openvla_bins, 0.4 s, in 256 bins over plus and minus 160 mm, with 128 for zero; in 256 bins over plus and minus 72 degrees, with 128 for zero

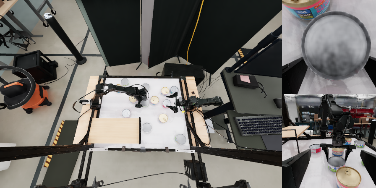R 226 64 895, -99 -11 6, 13 -90 42, 80. L 19 83 1064, 41 47 78, -26 88 -39, 79. Camera 1023, -1 -41 -91

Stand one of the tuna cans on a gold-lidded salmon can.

128 128 128 128 128 128 255 127 115 98 128 128 127 199
